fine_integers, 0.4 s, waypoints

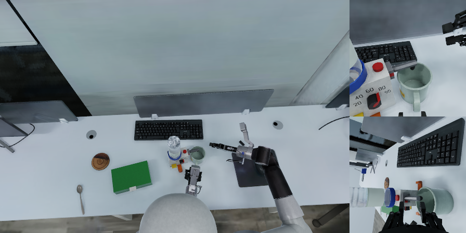R 481 -210 176, 43 80 -42, 10 -51 -86, 29. L 379 -99 76, 82 -18 -54, -21 -98 0, 33. Camera 55 -5 1252, 50 0 -87, -4 -100 -2
48139,-20994,17555,-20412,1620,-5271,2891,37886,-9864,7552,26584,-2824,14468,3308

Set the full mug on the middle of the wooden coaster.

48246,-20952,17896,-20396,1557,-5315,3000,38027,-10910,7741,26588,-2936,14335,3400
